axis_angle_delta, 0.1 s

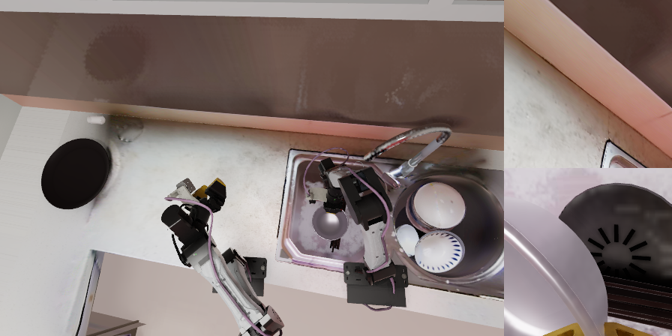R 237 -102 108, -30 5 -95, 94 -15 -30, 6. L 232 282 464, 92 -12 -38, 16 -76 63, 68. Camera 2 -2 1373, 30 17 -94, 6 -99 -16

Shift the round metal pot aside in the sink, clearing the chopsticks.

right position: -0.8 0.9 -0.7; rotation: 0.10 0.03 -0.99 15.1; gripper: 0.0
left position: 0.0 0.0 0.0; rotation: -0.03 -0.64 -0.77 0.1; gripper: 6.7
